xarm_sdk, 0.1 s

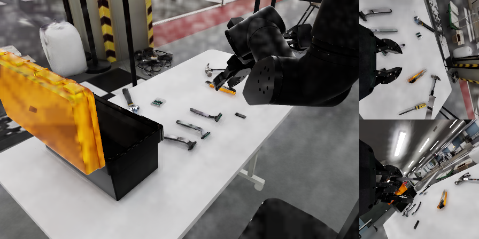R 303 -236 232, 77 63 -10, -45 43 -79, 15. L 363 -88 111, 56 -21 -80, -41 -91 -5, 49. Camera -36 663 544, 51 -65 -57, -79 -62 0
right.set_servo_cartesian([303.4, -236.1, 232.4, -97.2, 37.7, -55.3])
right.set_gripper_position(118)
left.set_servo_cartesian([362.6, -87.8, 110.6, -176.1, -36.8, -26.9])
left.set_gripper_position(394)

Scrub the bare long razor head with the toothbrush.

right.set_servo_cartesian([303.4, -236.1, 232.4, -97.2, 37.7, -55.2])
right.set_gripper_position(0)
left.set_servo_cartesian([417.6, -41.0, 141.6, -178.5, -40.3, -20.4])
left.set_gripper_position(389)
